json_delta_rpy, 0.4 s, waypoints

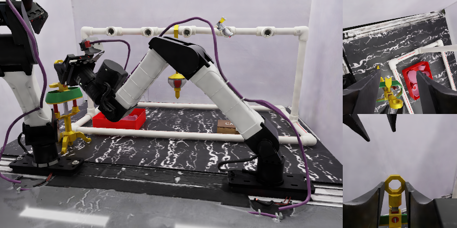R 147 309 282, 36 74 57, 90 -44 1, 34. L 157 422 375, 50 62 -60, 87 -31 39, 60. Camera -589 -155 383, 94 15 -31, 16 -99 0

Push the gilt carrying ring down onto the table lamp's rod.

{"right": {"position": {"x": 0.9, "y": 0.0, "z": -9.9}, "rotation": {"roll": -0.1, "pitch": 0.5, "yaw": 0.4}, "grip": 0.22}, "left": {"position": {"x": 0.1, "y": 0.1, "z": 0.1}}}
